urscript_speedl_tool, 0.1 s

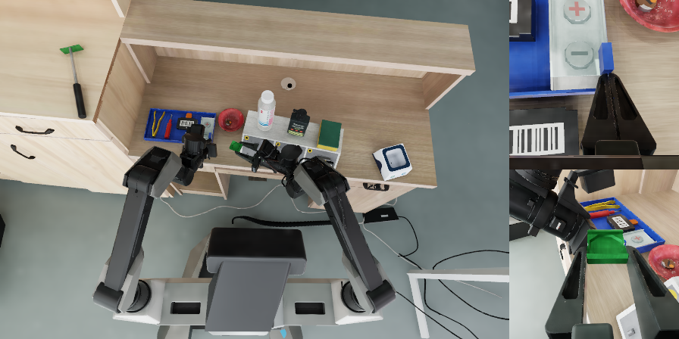R -35 877 381, -92 3 40, 40 -1 92, 30. L -155 981 454, 21 61 76, 98 -15 -15, 0. Camera 1018, 1 94 33, 100 -1 0

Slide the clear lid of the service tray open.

speedl(in_tool([0.000, 0.000, 0.000, 0.00, 0.00, 0.00]), a=5) # right
rq_move(255) # right
speedl(in_tool([0.085, -0.008, 0.088, 0.00, 0.00, 0.00]), a=5) # left
rq_move(255) # left
